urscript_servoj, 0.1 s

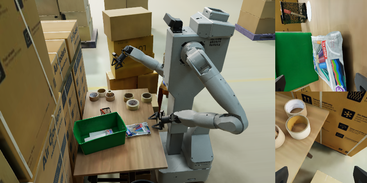R joints 1 -17 -33 105 28 -41 76, 526 -485 221, 70 31 -65, 41 -91 0, 79. L joints -39 47 -34 -120 -62 35 -14, 265 165 60, 92 -21 -34, -33 8 -94, 88. Camera 502 1334 1161, -9 -82 -56, -99 11 0
servoj([0.0173, -0.2933, -0.5778, 1.8345, 0.4814, -0.7211, 1.3281]) # right
rq_move(32) # right
servoj([-0.6799, 0.8252, -0.5935, -2.0970, -1.0761, 0.6028, -0.2478]) # left
rq_move(4) # left

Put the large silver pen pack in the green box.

rq_move(28) # right
servoj([-0.6720, 0.8152, -0.5949, -2.0782, -1.0782, 0.5967, -0.2480]) # left
rq_move(0) # left
